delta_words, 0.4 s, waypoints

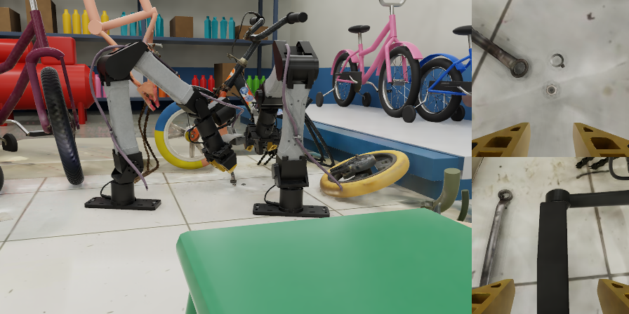R 85 254 1402, -12 78 61, 98 0 19, 60. L -27 298 1262, 38 87 30, 64 -1 -77, 30. Camera 361, 0 20 98, 100 -1 0

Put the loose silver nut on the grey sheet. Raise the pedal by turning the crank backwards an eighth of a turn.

R right 0 tipaway 0 open 1 L right 11 down 30 away 7 tipleft 1 close 1
